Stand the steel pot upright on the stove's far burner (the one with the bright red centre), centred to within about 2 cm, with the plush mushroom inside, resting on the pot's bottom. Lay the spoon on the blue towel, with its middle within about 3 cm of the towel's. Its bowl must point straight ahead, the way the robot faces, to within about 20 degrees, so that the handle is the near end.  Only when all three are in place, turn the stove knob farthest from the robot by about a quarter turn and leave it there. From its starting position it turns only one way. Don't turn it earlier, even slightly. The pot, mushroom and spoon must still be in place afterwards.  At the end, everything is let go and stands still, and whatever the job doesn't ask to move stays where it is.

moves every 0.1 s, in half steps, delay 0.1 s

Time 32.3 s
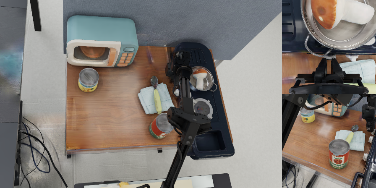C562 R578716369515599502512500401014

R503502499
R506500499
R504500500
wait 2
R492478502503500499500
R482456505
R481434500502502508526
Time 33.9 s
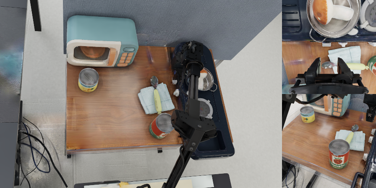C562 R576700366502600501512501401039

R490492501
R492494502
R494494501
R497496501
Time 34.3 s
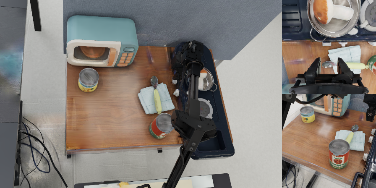C562 R576700366501600501512501401039

hold
hold
hold
hold
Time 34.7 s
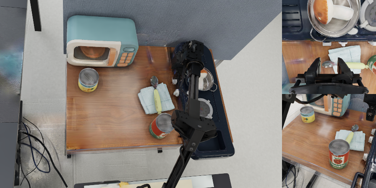C562 R576699366501600501512501401039

hold
hold
hold
hold
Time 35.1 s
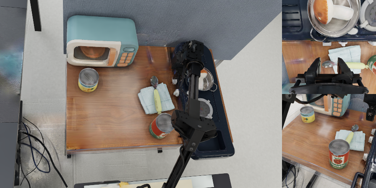C562 R576699366501600501512501401039

hold
hold
hold
hold
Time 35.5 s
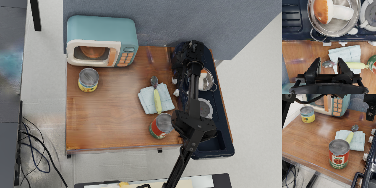C562 R576699366501600501512501401039

done
